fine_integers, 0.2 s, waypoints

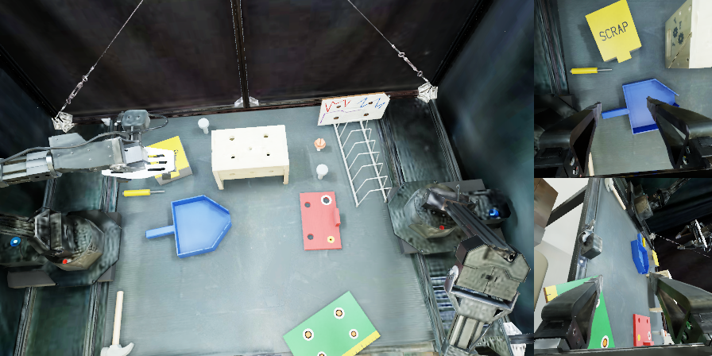R -344 -103 128, 46 84 -28, 49 3 87, 59. L 111 232 209, 32 0 -95, -2 -100 -1, 58. Camera -287 -20 983, 42 -2 -91, -9 -100 -2
-34368,-10272,12788,11028,22259,18528,5896,11067,23227,20920,-30982,276,-5054,5823

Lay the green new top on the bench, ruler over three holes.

-36210,-9972,11756,8019,22605,19596,5852,11062,23232,20929,-30988,272,-5055,5900
